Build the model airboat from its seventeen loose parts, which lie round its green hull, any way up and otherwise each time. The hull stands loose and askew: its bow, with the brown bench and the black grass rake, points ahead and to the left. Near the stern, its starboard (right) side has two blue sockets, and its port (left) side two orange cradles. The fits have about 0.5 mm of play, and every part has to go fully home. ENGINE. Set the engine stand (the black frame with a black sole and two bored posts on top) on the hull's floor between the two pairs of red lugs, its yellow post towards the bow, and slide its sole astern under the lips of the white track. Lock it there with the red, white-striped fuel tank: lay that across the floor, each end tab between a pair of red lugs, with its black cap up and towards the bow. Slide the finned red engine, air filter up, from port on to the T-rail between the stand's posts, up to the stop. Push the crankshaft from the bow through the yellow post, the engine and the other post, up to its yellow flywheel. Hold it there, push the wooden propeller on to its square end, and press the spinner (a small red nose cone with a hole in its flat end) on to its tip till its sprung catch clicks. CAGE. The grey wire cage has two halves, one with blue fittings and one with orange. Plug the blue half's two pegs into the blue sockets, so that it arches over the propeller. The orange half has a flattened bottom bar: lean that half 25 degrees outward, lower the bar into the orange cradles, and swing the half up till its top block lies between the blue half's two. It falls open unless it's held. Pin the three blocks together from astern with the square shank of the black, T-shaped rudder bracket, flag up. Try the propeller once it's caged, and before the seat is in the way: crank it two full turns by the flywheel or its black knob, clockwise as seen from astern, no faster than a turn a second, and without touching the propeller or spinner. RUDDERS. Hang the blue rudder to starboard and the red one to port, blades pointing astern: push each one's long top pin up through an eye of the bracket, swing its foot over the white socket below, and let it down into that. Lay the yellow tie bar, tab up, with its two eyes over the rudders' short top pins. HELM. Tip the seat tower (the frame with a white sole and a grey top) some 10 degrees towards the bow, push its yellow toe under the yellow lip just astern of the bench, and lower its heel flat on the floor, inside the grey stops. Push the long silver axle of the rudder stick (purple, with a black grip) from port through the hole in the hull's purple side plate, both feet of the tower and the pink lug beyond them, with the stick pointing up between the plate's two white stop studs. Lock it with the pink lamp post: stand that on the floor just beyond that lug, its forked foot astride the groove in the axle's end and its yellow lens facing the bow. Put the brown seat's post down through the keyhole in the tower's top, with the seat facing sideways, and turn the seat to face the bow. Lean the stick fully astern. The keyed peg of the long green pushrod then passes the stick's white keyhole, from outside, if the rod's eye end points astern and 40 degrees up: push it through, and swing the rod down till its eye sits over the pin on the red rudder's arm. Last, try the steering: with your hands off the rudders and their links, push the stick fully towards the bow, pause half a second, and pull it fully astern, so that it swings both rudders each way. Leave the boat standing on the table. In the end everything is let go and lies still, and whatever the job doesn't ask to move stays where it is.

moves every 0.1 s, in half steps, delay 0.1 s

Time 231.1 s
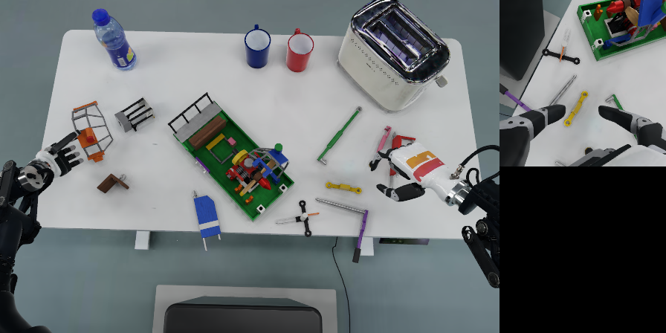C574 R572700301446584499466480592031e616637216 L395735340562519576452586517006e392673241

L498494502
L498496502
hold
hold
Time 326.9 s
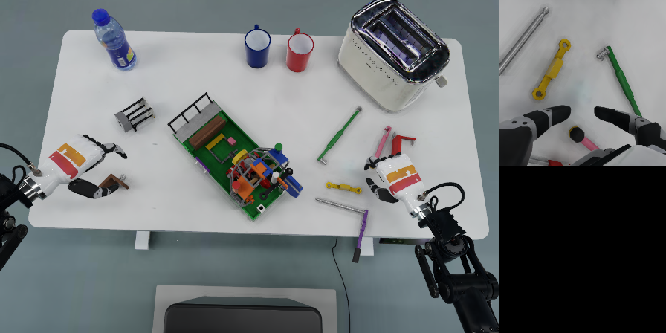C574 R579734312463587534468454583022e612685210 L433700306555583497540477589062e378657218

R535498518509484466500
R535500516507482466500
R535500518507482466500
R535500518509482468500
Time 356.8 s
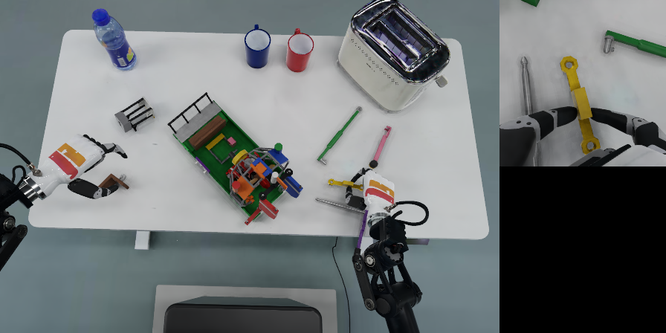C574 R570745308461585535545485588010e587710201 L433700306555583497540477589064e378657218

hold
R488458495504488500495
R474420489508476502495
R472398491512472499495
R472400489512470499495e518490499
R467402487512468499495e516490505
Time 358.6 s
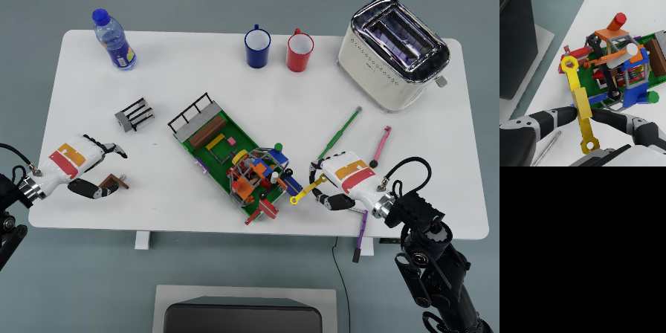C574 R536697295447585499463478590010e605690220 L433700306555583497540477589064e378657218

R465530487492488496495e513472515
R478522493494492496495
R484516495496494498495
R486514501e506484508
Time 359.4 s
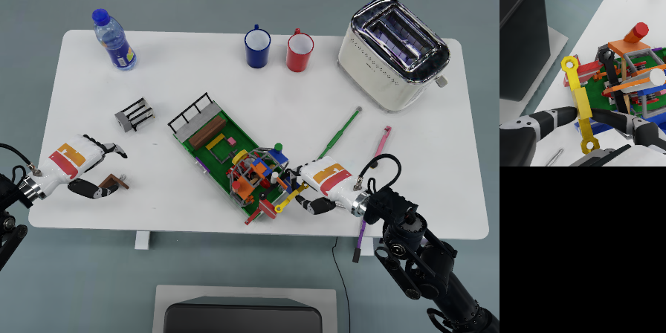C574 R528705293449585490456484588010e606686224 L433700306555583497540477589064e378657218

R492512504498498500496
R494512502e502492506
R496506502e504490504
hold
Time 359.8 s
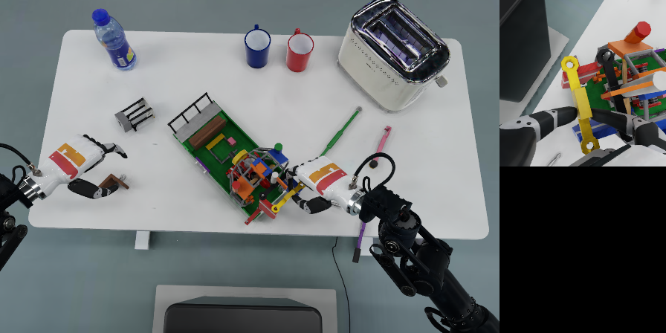C574 R527707293449585489455485588010e606686225 L433700306555583497540477589064e378657218

hold
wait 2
R502504502
R504510502502500500496
R504512500
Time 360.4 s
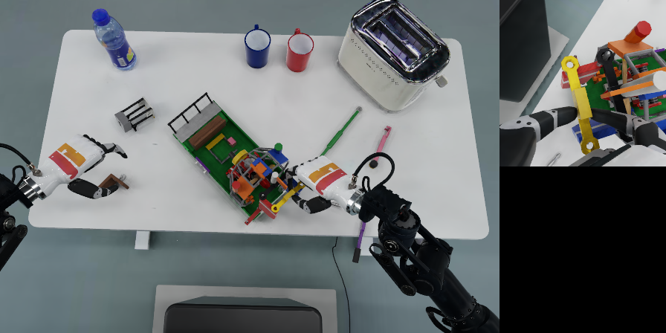C574 R527707294449585490455484588010e606685224 L433700306555583497540477589064e378657218

R502514498
R500512500
R500512500
R500514498
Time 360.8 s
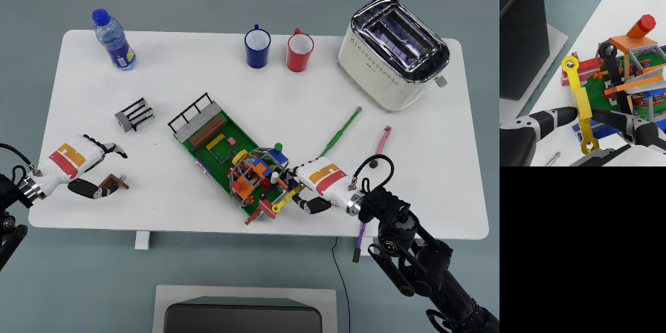C574 R528709294449586490455484588010e606686224 L433700306555583497540477589064e378657218

R500516498
R500516498
R500514500
R500508500
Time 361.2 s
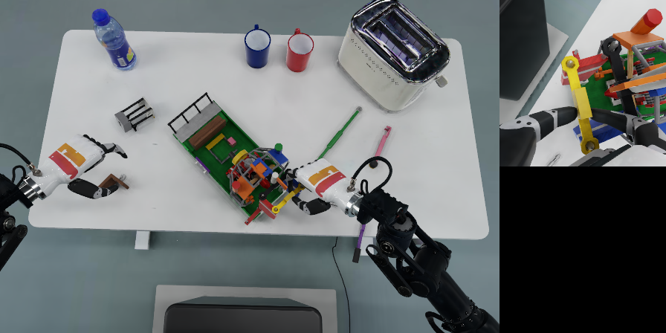C574 R528712294449586490455484588010e606687223 L433700306555583497540477589064e378657218

R498504500
hold
hold
hold
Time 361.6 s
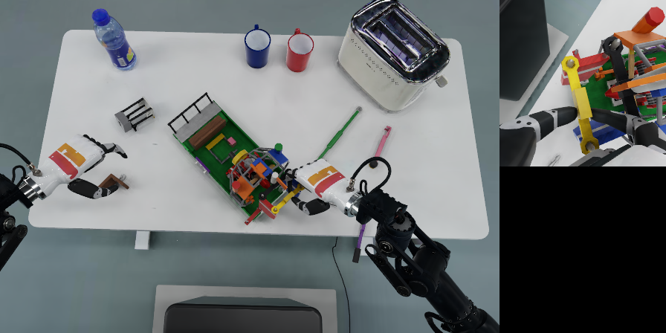C574 R527712294449585490455484588010e606687223 L433700306555583497540477589064e378657218

hold
R500502500500500500524
R500502500500500500524
R500502498500500500514
R500500498500498500505
hold
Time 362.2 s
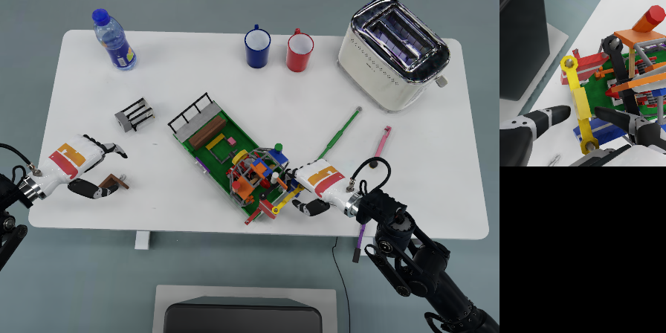C574 R527713294449585489454484588022e606687223 L433700306555583497540477589064e378657218

hold
hold
R506486506 L491518522500486496487
R512474509 L482538543498472490487
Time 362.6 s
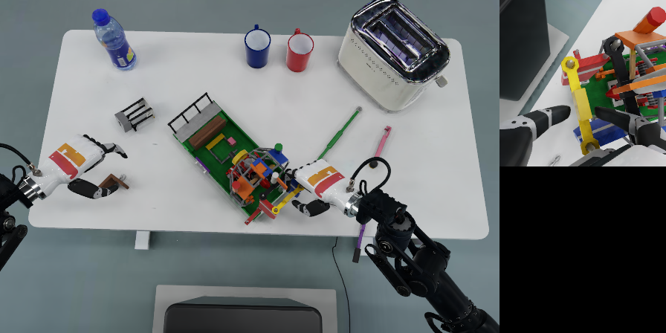C574 R528712294450586489454484587022e606686223 L432700309556583500536476590063e379658218

R508478510 L489536526496480492494
R510478510 L491538526494478490500
R515472511 L484542541495470488500
R513476511 L489536526496480492500
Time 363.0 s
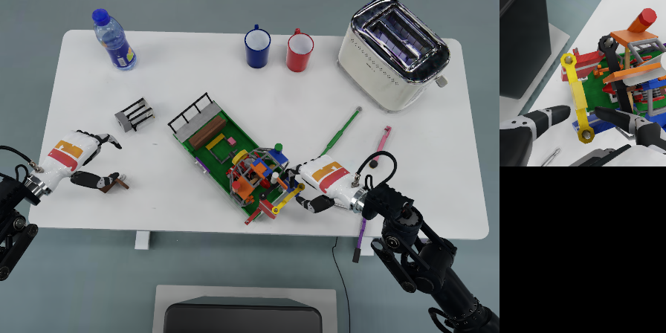C574 R530708296450586489454484587022e607684223 L427707317560579509516476596056e380663220

R534484509502504502500 L493532522496482492500
R558488505502506502500 L489534532496476490500
R568490509500508500500 L489538532496478490500
R568492507500506500500 L491536530496478490500
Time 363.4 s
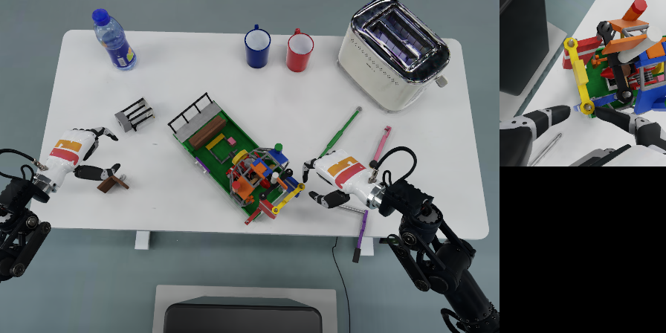C574 R539705297449585492457483589022e611680220 L425713322563576516501478598056e381669222

R570490507502506502500 L487536535496476490500
R572492509502508502500 L491536532498478490500
R572494509500508500500 L491536532498476490500
R574492509500508500500 L491536534496476490500
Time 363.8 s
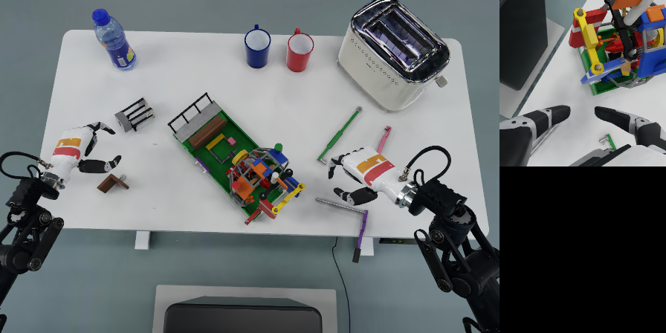C574 R553703299447585494460482590022e615676215 L421720329563573526482481596056e384676225

R570492509502506500500 L491536534496478490500
R572492507502506500500 L492534536498476490500
R574492507502508502500 L492536536498474490500
R572490509502508500500 L495534534498478490500
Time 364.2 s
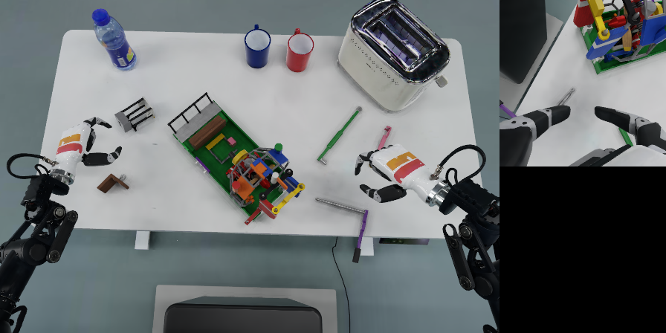C574 R565701300447585497464480591022e617672211 L417726335562570535466484593056e388682228

R542496504 L494536536495476488500
R514498501 L492536538496476490500
L495530534498478490500
L503516520500488494500
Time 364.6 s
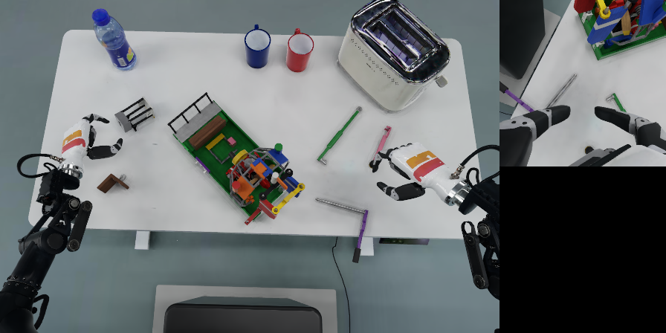C574 R572700301447585499466480592022e618669210 L414734343559567544448489585056e395688233

L503514516500490494500
L497514518500488496500
L497516518498490496500
L501512516498492496500
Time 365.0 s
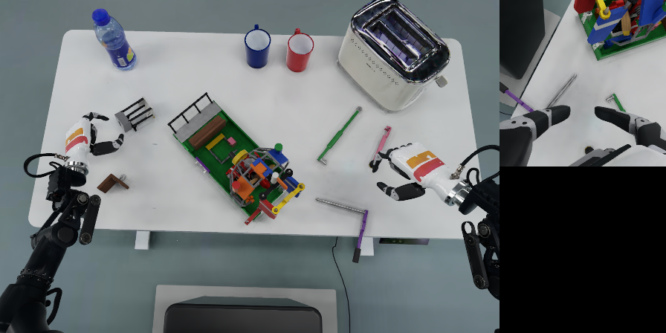C574 R572700301447585499466480592023e618669210 L413737346558566548443491581056e399690236

L501508512500494496500
L502506510500494496500
L500508510500494496500
L500508510500494496500
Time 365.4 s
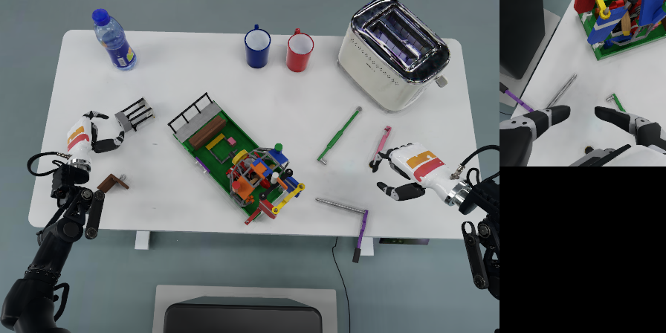C574 R572700301447585499466480592023e618669209 L412739348557565550439493579056e401691238

L500508510500494498500
L500504508
L502500504
hold
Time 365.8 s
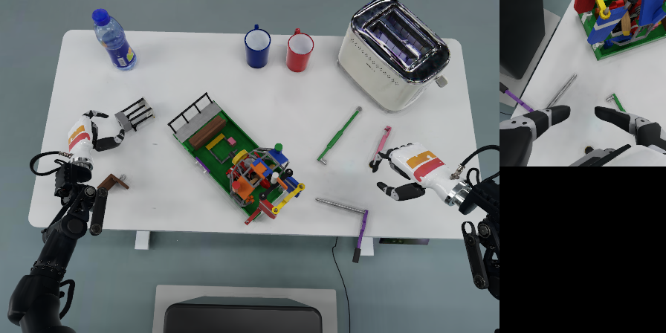C574 R572700301447585499466480592023e618669209 L411740349555565552436494576056e404692240

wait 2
L512510509
L523520519
L529524523
L529524521
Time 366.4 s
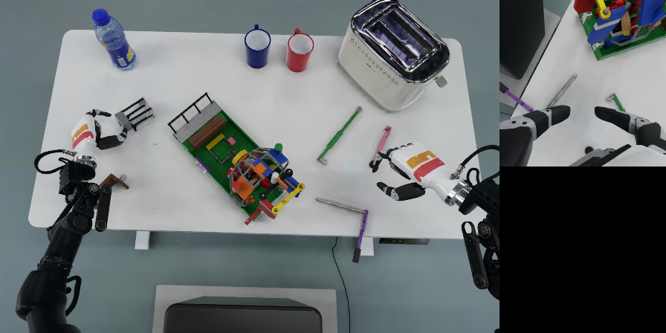C574 R572700301447585499466480592023e618669209 L413742352555565552436494576056e407693242

L519514511
L510504504
L502500502500500498460
L502500500500500500460
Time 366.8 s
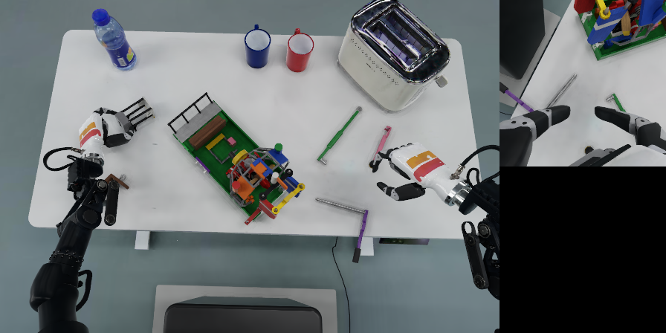C574 R572700301447585499466480592023e618669209 L416745353556565552436494576048e411694245

L502500500500500500464
L502502500500500500464
L500502500500500500464
L500488500
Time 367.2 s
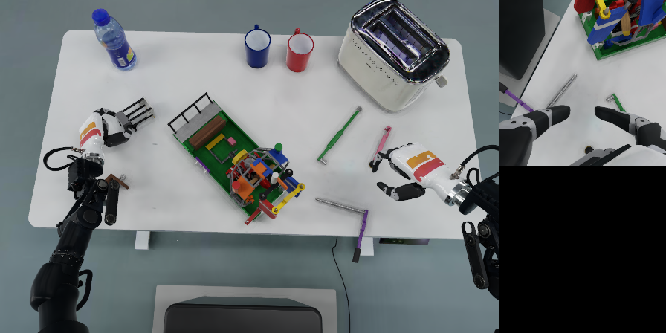C574 R572700301447585499466480592023e618669209 L416745354556565552436494576041e411694245

L500474500
L496458500
L492450498
L492466498
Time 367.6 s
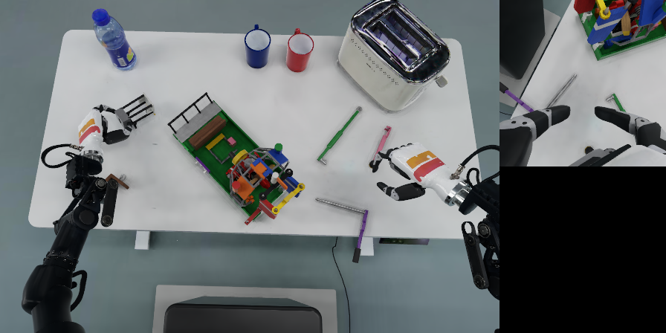C574 R572700301447585499466480592023e618669209 L418737354556564552436494577041e408692244

L492488498
L494500498
L496500500
L496500500
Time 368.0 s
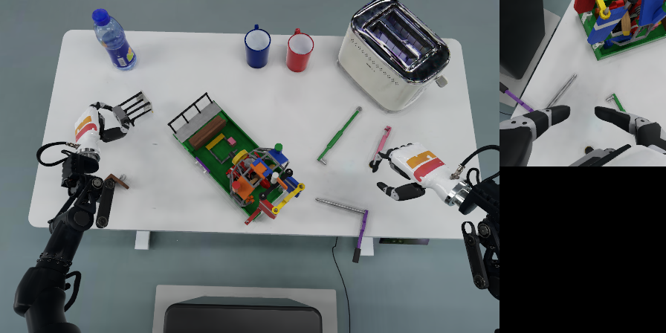C574 R572700301447585499466480592023e618669209 L417736354556564552436494577041e405691243

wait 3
L518470495500510510490
L538438490501520522490
L548422490503526526490
L544420492505526526490
L544432492505526526490
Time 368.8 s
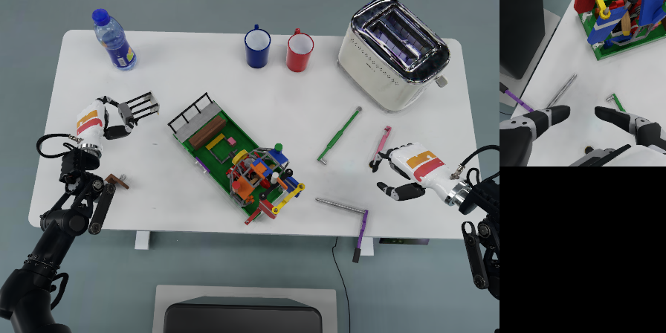C574 R572700301447585499466480592023e618669209 L426724351552573543451484586041e400685243

L546444492505526526490
L548456490503526526490
L548460490503526526490
L548466492503526526490
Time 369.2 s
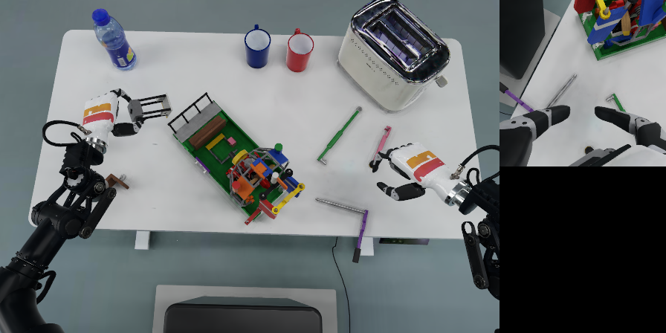C574 R572700301447585499466480592023e618669209 L435716349545582535472475593041e397679244

L548470492505526526490
L550474492505526526490
L550476490503526526490
L552478492503526526490
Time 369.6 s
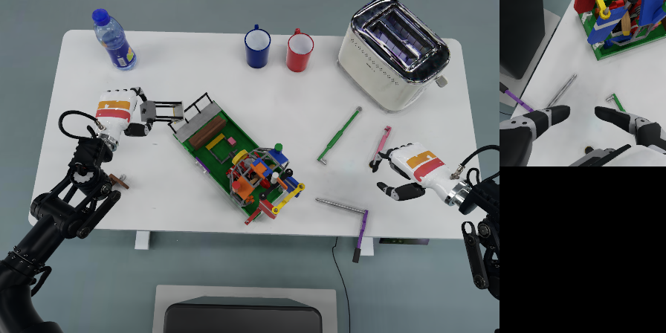C574 R572700301447585499466480592023e618669209 L445712347534589530494471595041e397675246

L552478492505528526490
L554478492503528524490
L554478490503526524490
L556478492505526526490
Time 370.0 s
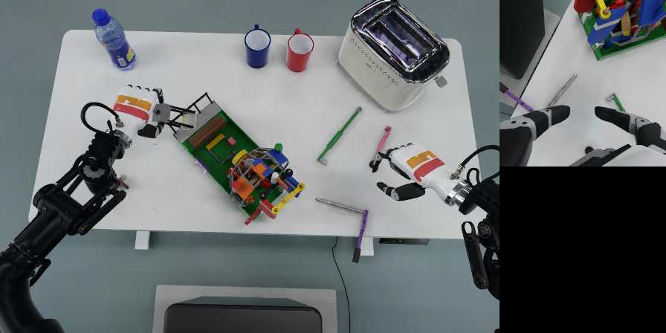C574 R572700301447585499466480592023e618669209 L453709345523594526515470594041e398671249

L558482489503528526490
L558482489503528524490
L558484489503528524490e525490523
L558492489503528524490e527492523
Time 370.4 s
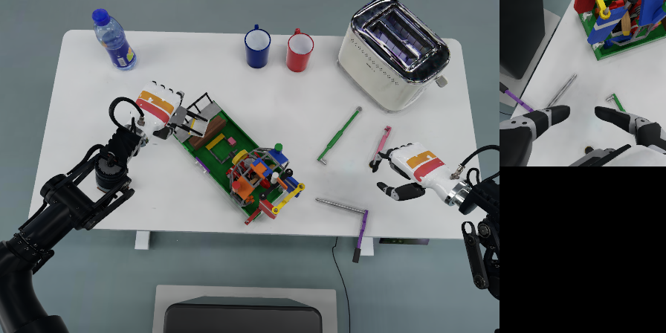C574 R572700301447585499466480592023e618669209 L463707342510596525538474589041e402667253

L560500487503528524490
L558506489503526526490
L558508489503526526490
L560524489503528526490
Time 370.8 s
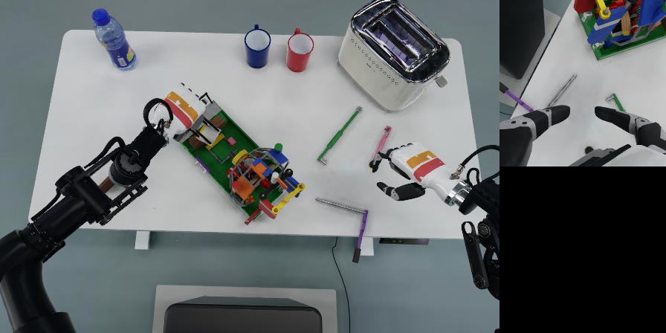C574 R572700301447585499466480592023e618669209 L473709340496597525558482580041e407665258

L558532489503528524490
L540520492501516512490
L532520495500512508490
L526528495503512512490
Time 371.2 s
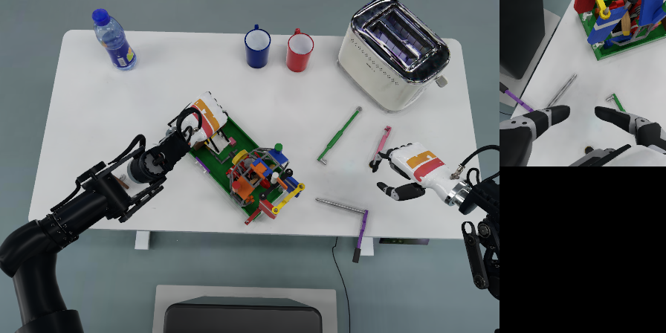C574 R572700301447585499466480592023e618669209 L481715338486595528571490569041e414664262

L528532493501512512490
L526522495500510508490
L516518497500506504490
L510516498
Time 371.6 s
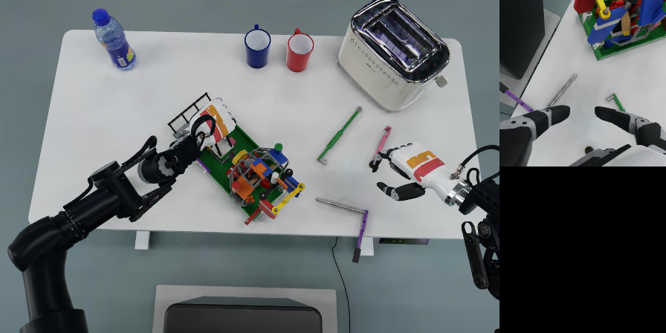C574 R572700301447585499466480592023e618669209 L485720337482594530576494565041e417665263

L506516498
L504518498
L504516498
L504516498
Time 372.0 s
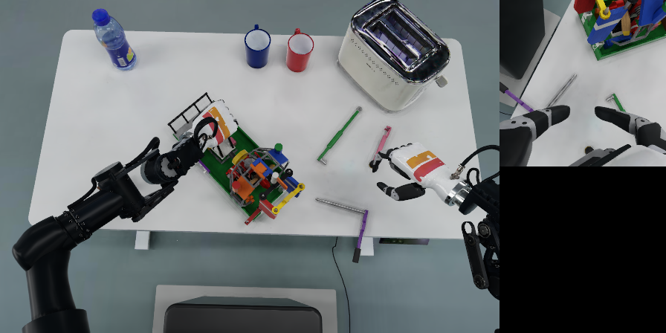C574 R572700301447585499466480592023e618669209 L485722337482594530576494565041e418666263

L504516498
L504512498
L504508496e504492504
L504504498e502490504
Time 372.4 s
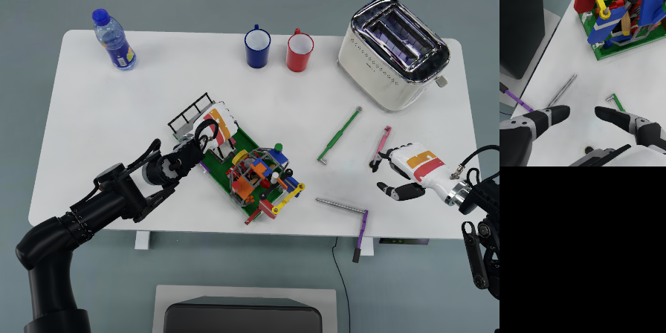C574 R572700301447585499466480592023e618669209 L485726336481594529576495565041e419667263

L504494502
L504494502
hold
hold
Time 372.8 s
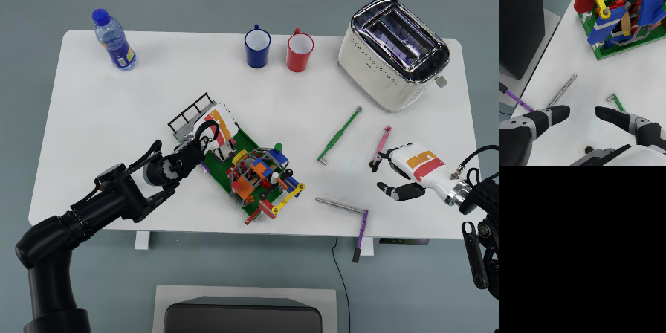C574 R572700301447585499466480592023e618669209 L486725337482594529576495564041e419666263

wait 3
L500506500
L500510502
L500512502500502500490
L500516500
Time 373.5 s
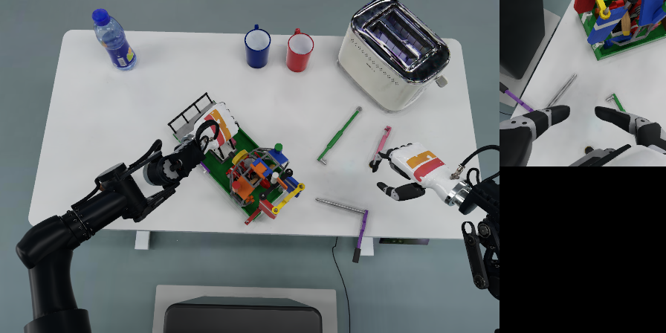C574 R572700301447585499466480592023e618669209 L486725337482594530576494564041e419666263

L500516498
L500514498
L502514500
L502516500
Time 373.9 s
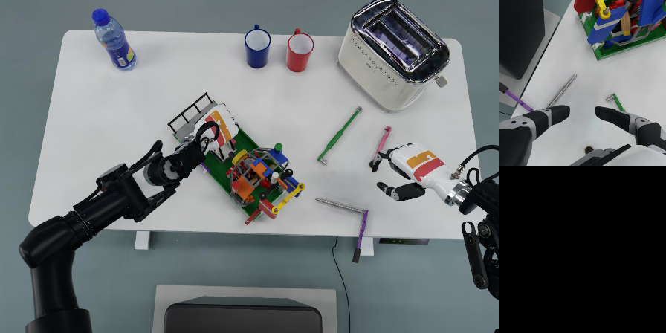C574 R572700301447585499466480592023e618669209 L486727338482594530577494564041e420667263

L502514498
L502512498
L500512498
L500510498
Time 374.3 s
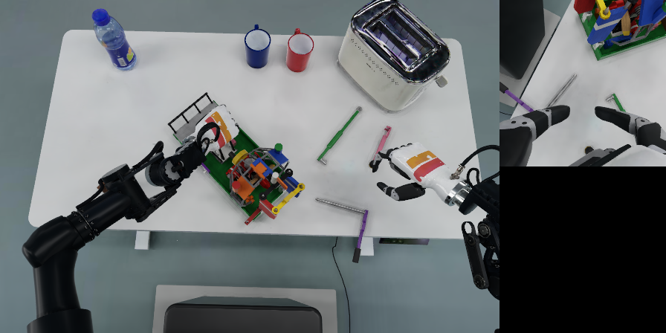C574 R572700301447585499466480592023e618669209 L486730338482594530577494564041e421669263

L500508498
L500508498
L500510498
L500508498e502492502
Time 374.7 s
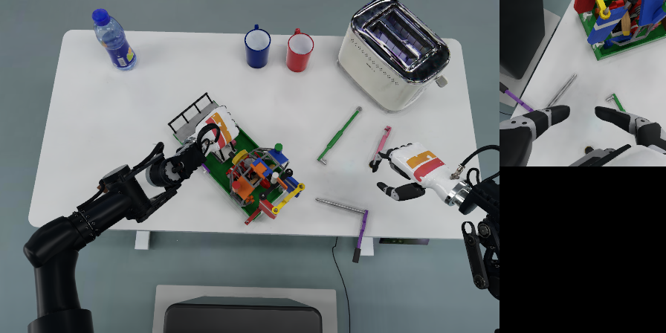C574 R572700301447585499466480592023e618669209 L486731338482594530577494564041e421669263

L500500500
L500500500
hold
hold
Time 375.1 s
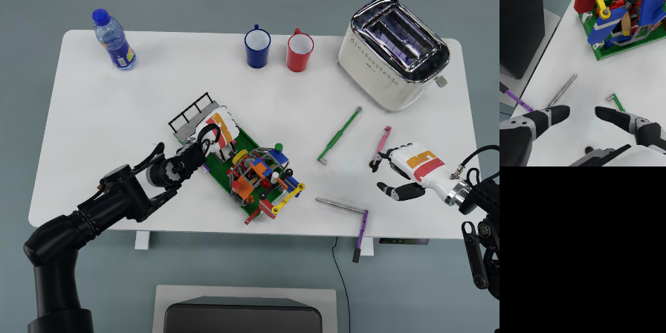C574 R572700301447585499466480592023e618669209 L486731338482594530577494564041e421668264

hold
L496502500
L494502502
L492502504
L490502506
L490502506502498502490
L490504504504498504490
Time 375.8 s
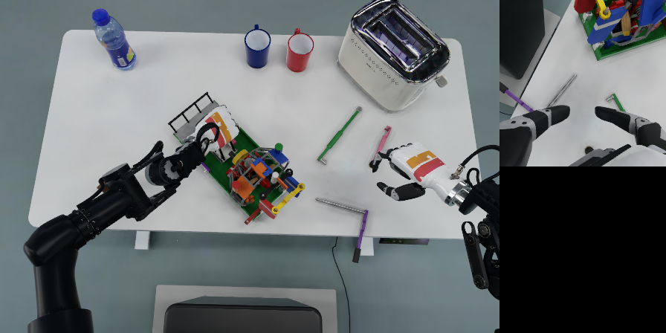C574 R572700301447585499466480592023e618669209 L486731338482594530577494563041e421668264

L498504498508500506490
L504504492510500510490
L508504490508500510490
L506504492506500508490
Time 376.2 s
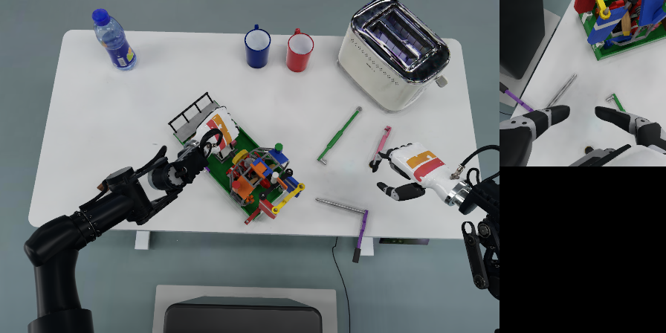C574 R572700301447585499466480592023e618669209 L486731338478591536577494563041e421668264

L506506492506500508490
L506506492506500508490
L504506492506500506490e510490506
L502506494e508488506
